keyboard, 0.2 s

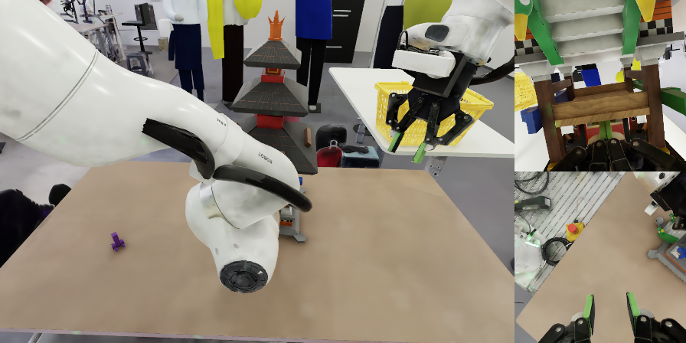R 278 262 447, -29 93 -24, -64 0 77, 42. L 30 435 571, 12 24 96, -99 0 12, 0. Camera 577, 1 57 82, 100 -2 0

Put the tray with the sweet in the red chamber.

R> x1 L> d1 w6 x1
